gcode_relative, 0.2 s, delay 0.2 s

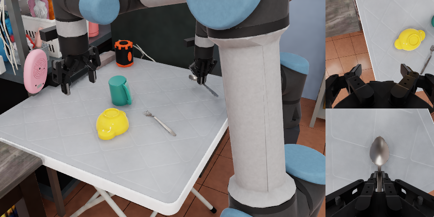R 303 -399 64, 0 0 -100, -70 -71 0, 9. L 578 84 250, 0 1 -100, -38 -92 -1, 85. Camera 142 813 704, 22 -81 -54, -96 -26 1

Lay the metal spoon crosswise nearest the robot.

T1 G91 G1 X0.0 Y11.1 Z-0.3 A0.0 B0.0 C7.9 S0.3
T2 G91 G1 X0.0 Y0.0 Z0.0 A0.0 B0.0 C0.0 S85.0
